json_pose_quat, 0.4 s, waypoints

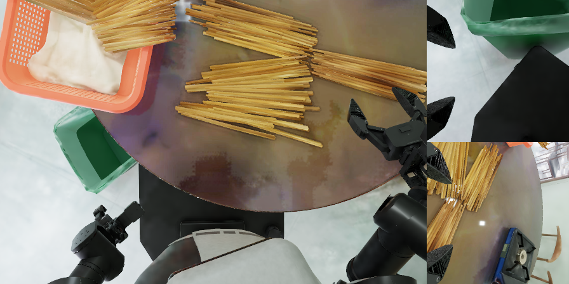R 369 -338 199, 77 23 -59, 25 -97 -4, 92. L -14 338 -249, 0 11 -99, -78 -62 -7, 76. Camera 295 34 1040, -4 -3 -100, -1 -100 3
{"right": {"position": [0.369, -0.338, 0.199], "rotation": [0.076, -0.886, -0.106, -0.444], "gripper": 0.092}, "left": {"position": [-0.014, 0.338, -0.249], "rotation": [0.049, -0.900, 0.432, 0.023], "gripper": 0.076}}

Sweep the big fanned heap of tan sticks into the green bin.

{"left": {"position": [-0.036, 0.335, -0.249], "rotation": [0.038, -0.902, 0.429, 0.036], "gripper": 0.077}}
